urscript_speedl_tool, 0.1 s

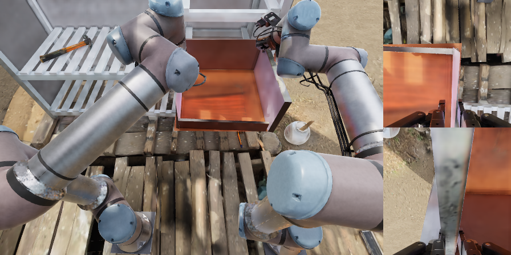R 303 500 746, 3 75 66, -100 1 3, 19. L -58 504 529, 2 99 15, -100 1 2, 20. Camera 1076, -2 82 57, 100 3 0

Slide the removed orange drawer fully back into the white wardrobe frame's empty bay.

speedl(in_tool([0.000, 0.000, 0.000, 0.00, 0.00, 0.00]), a=5) # right
rq_move(255) # right
speedl(in_tool([0.000, 0.000, 0.000, 0.00, 0.00, 0.00]), a=5) # left
rq_move(255) # left
